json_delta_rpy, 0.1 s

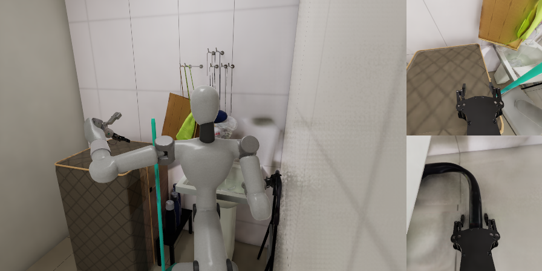R 241 -514 53, 42 -91 -4, -3 -6 100, 60. L 341 531 323, 74 -35 -57, -43 -90 0, 71. Camera -1074 79 783, 95 -6 -29, -6 -100 0

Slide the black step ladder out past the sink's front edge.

{"right": {"position": {"x": 0.6, "y": 0.5, "z": 0.5}, "grip": 0.79}}
